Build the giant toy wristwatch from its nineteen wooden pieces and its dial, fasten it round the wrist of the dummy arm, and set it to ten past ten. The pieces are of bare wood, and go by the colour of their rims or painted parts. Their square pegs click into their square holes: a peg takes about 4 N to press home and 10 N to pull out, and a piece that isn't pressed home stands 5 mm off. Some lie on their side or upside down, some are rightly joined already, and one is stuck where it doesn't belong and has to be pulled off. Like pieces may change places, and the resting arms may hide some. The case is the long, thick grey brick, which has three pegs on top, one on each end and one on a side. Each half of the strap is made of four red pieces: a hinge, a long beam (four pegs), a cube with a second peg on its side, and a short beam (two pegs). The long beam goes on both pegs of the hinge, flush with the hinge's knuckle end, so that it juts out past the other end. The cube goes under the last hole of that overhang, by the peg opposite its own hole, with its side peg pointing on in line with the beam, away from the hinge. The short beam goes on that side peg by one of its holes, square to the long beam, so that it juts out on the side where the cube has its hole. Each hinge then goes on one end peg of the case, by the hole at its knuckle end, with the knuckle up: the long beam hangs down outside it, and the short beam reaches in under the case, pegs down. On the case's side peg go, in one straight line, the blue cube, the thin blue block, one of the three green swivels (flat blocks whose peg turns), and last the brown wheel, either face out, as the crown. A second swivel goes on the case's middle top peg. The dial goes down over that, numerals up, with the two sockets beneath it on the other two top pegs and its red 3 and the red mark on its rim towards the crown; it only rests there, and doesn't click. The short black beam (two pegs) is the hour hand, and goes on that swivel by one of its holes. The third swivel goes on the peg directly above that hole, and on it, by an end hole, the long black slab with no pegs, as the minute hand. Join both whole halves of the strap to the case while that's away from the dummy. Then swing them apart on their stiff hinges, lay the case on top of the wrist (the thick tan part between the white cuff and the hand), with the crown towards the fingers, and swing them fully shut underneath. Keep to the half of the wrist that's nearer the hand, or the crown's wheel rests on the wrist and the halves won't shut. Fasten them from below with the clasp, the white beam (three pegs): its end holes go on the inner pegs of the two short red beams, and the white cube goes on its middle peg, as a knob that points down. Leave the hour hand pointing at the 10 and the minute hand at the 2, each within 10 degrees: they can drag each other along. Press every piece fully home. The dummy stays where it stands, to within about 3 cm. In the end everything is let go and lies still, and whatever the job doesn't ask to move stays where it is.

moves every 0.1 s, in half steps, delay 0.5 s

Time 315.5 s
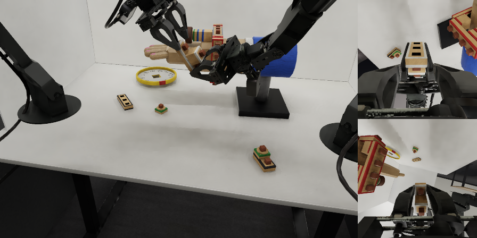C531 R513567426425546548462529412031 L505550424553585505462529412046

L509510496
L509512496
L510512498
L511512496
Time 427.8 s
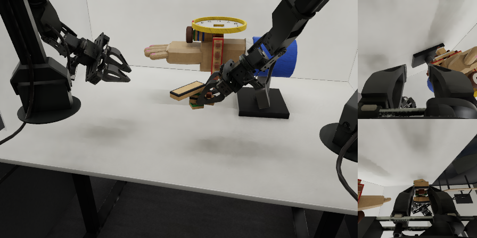C531 R516577414432571516474496403031 L467576436570564531499544410030

R530386596506516501490
R532398606504520501490
R534412614502520500490
R537422621502522500490
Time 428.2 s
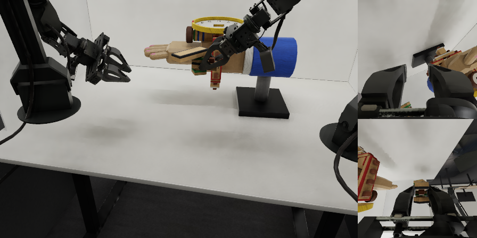C531 R518558424433572519470497405031 L467576436570564531500544410030

R540428625502522502490
R541450630504524501490
R544472636502526502490
R543504630502524502490
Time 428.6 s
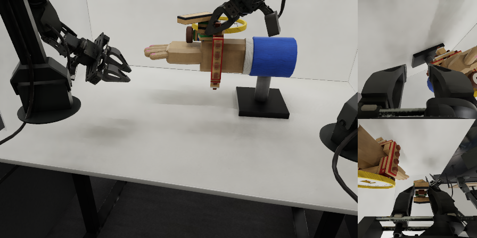C531 R523541439435572525461498408031 L467576436570564531500544410030

R542526624504524501490
R530540588505518503490
R519548553505512503490
R510526527505506503490
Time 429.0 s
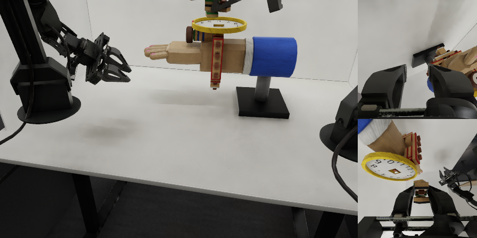C531 R529534460439572533450497413031 L467576436570564531500544410030

R507508515504504501490
R506494509
R506492509
R506492507
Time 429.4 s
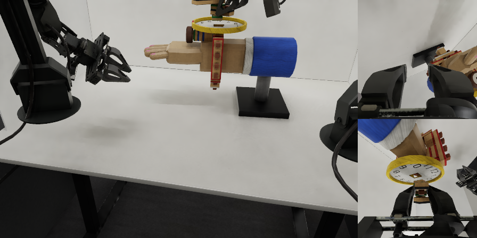C531 R534543475442572538442497418031 L467576436570564531500544410030

R506490507
R503492505
R503492505
R503492504
